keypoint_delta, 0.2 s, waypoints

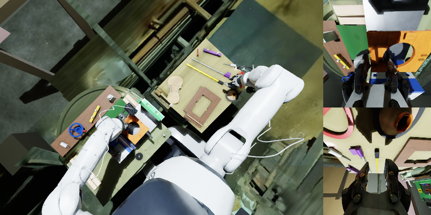R 452 1053 278, -24 96 14, -49 0 -87, 42. L -208 978 12, 12 98 13, 73 0 -68, 40. Camera 1132, 0 99 10, 100 0 0

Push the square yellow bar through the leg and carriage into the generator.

R491525504504500505499500497 L500500500471500527529500473
